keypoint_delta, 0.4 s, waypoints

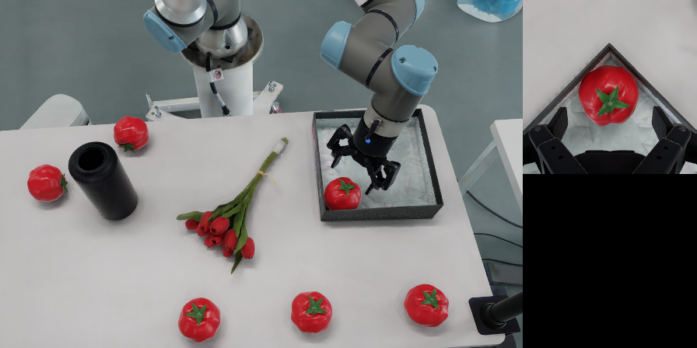R 197 871 458, -19 96 -19, -73 -1 69, 88. Camera 973, 1 88 47, 100 -1 0

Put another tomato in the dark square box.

R451496407473499495540508543
